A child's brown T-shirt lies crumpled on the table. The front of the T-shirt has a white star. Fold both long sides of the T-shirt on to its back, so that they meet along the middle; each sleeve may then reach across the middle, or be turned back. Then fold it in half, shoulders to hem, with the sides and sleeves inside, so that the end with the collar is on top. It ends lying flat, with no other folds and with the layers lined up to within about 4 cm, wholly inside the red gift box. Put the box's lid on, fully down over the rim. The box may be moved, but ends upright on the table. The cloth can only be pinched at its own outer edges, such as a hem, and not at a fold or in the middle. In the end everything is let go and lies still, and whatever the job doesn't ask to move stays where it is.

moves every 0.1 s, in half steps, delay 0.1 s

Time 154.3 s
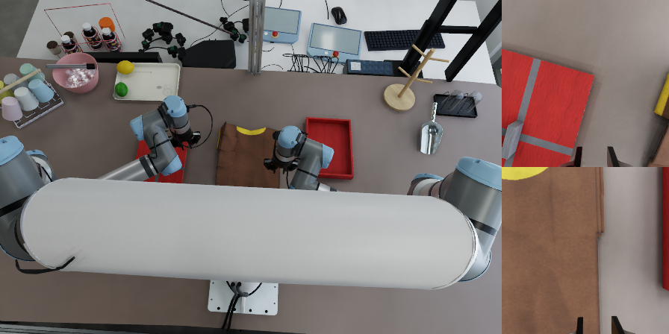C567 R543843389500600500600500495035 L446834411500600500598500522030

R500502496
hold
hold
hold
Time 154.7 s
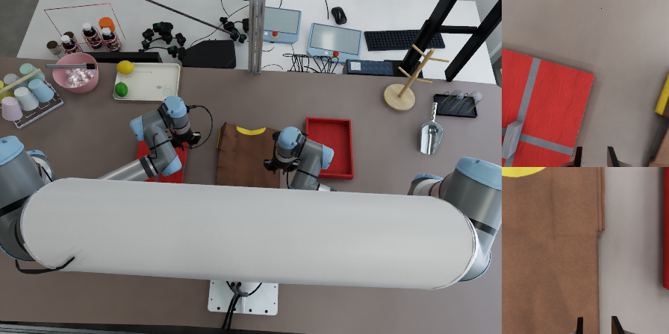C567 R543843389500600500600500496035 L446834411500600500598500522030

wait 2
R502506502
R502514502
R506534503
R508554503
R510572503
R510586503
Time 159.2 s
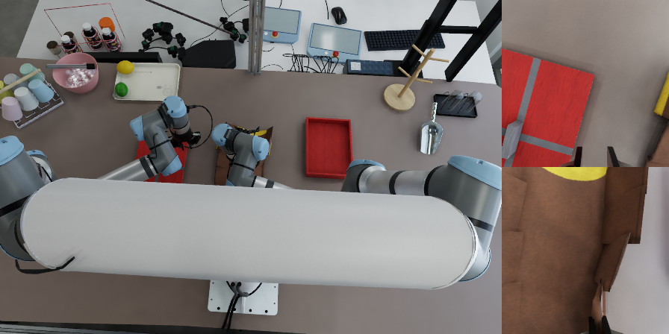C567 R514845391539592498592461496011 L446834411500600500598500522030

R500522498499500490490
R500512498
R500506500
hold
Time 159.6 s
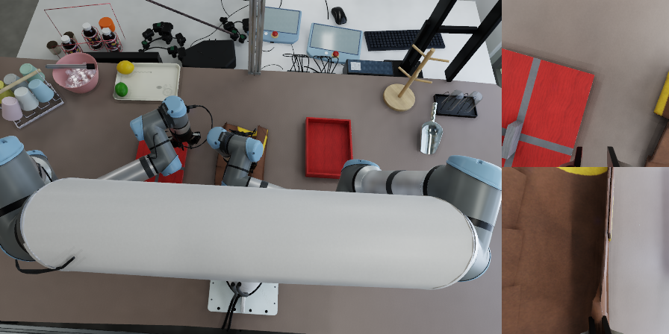C567 R514847391542591498591458496011 L446834411500600500598500522030

hold
hold
hold
hold
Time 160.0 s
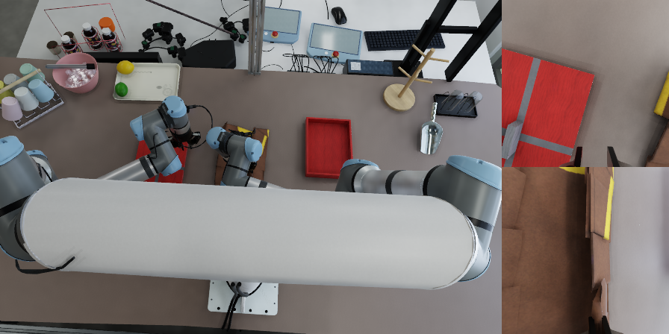C567 R514847391543590498590457496011 L446834411500600500598500522030

R500500498500500500524
R500500500500500502524
R500500500500500502524
R500500500502500502524
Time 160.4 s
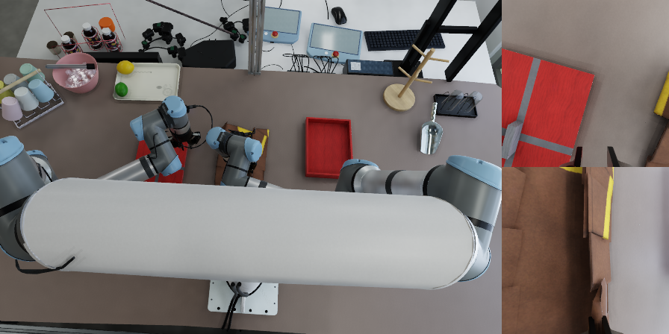C567 R514847391543590498590457496017 L446834411500600500598500522030

R500500500500500502518
hold
hold
hold
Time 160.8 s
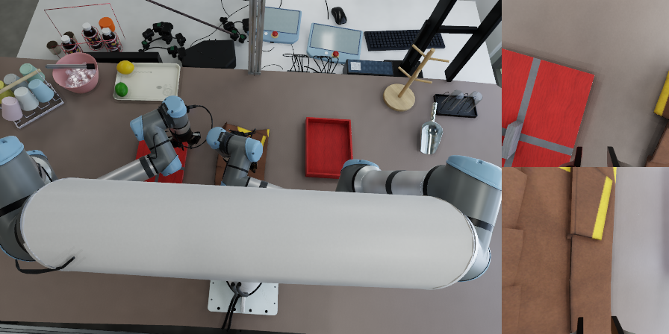C567 R514847391542591498591458496035 L446834411500600500598500522030

hold
hold
hold
hold
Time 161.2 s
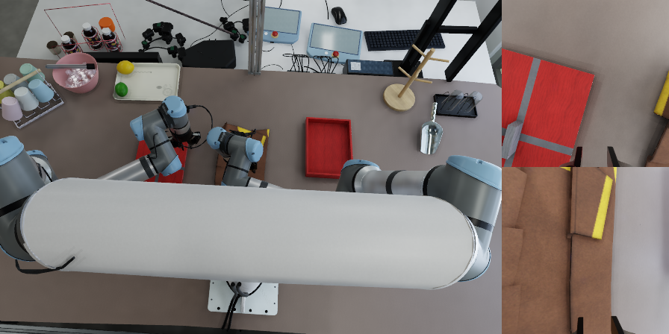C567 R514847390542591498591458496035 L446834411500600500598500522030

hold
R500488502
R500478502
R511454505
R517430506500500504500
R550414517501500512500
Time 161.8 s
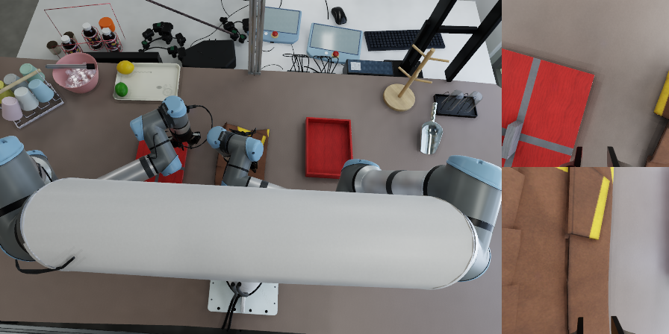C567 R515844391542591498591458496035 L446834411500600500598500522030

R581406526502500518500
R631418541503500528505 L508502495
R668430551502500538505 L515504490500504500500
R701446560502500544507 L536512478500508500500
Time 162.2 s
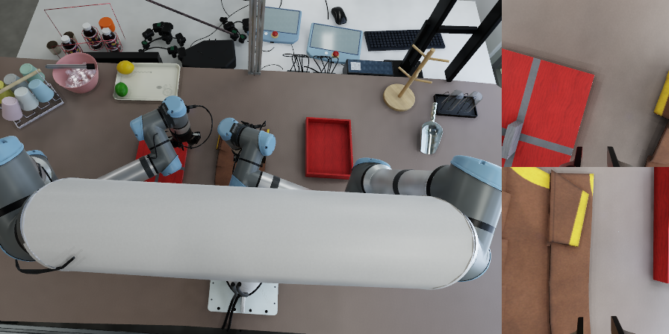C567 R526834395534594498594466496035 L446834411500600500598500522030

R720456568503500550507 L557518466500514500500
R730466569503500550506 L585526449500520500500
R736474571503500548500 L608534433500526500500
R734486569502500540500 L625538423500530500500
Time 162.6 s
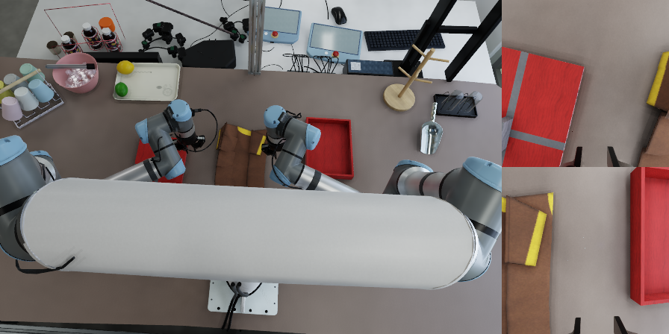C567 R552830403515599499599485495041 L453837407500600500599500516030

R732496569503500532500 L634542416500532500500
R726510568502500522500 L627540421500530500500
R724522566501500514500 L615536426500528500500
R720532564501500508500 L590530441500522500500
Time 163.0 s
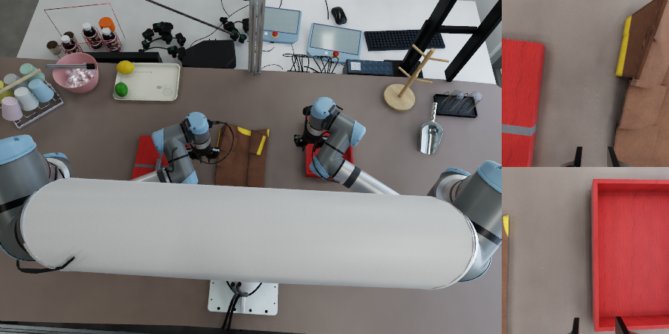C567 R579830412502600500600498495044 L469841397500600500600500503030

R720540564 L568522455500516500500
R711544563 L543514471500510502500
R705548562 L526510483500506502500
R678558552 L515506490
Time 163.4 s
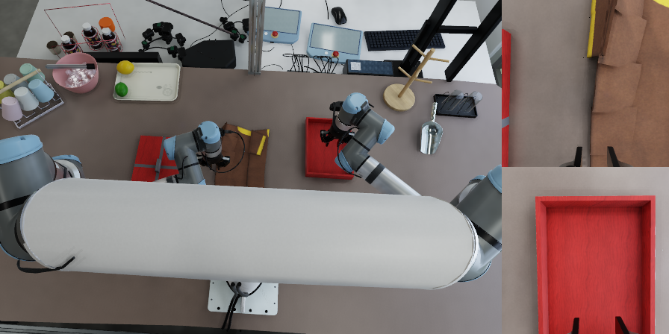C567 R605835420501600500600499495044 L476844392500600500600500497030

R655566545 L508504495
R614570533 L504502498
R581572524
R550560513
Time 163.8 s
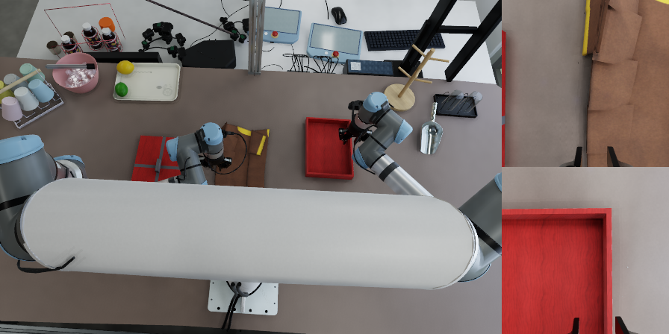C567 R622843425500600500600500495044 L477844392500600500600500496030

R529550507
R515534505
R506522501
R502514500
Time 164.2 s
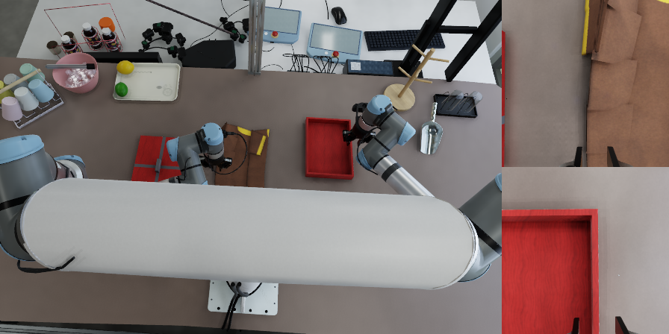C567 R626848426500600500600500495044 L477844392500600500600500496030

R500506498
R498504498
hold
hold
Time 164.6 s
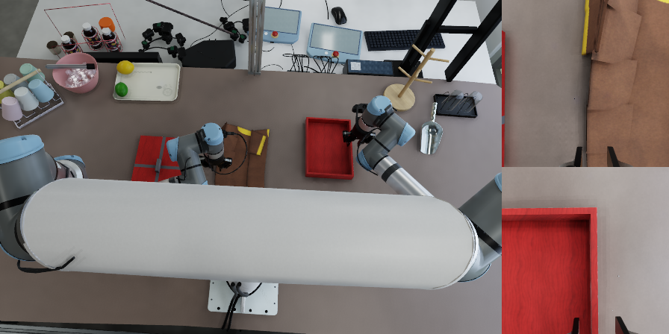C567 R626849426500600500600500495044 L477844392500600500600500496030

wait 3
R500500500 L498510500
R500502498 L496520500
R500512496 L494544503500500500505
R499522494 L492566503500500500505
R501534494 L492574503500500500505
R501542494 L494578503500500500505
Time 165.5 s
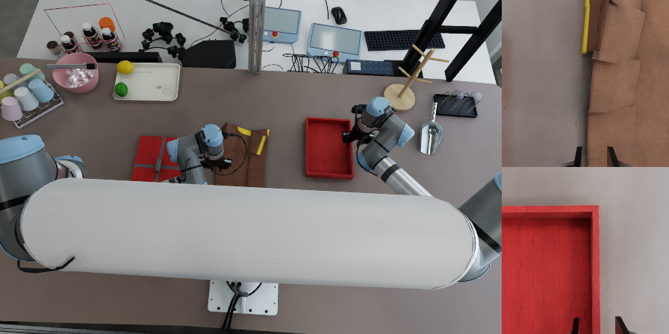C567 R625851425500600500600500495044 L477849392500600500600500496032

R502540496 L494564503
R502536498 L496550500
R500524498500500500460 L498532500500500500464
R500514500500500500460 L498520500500500500464
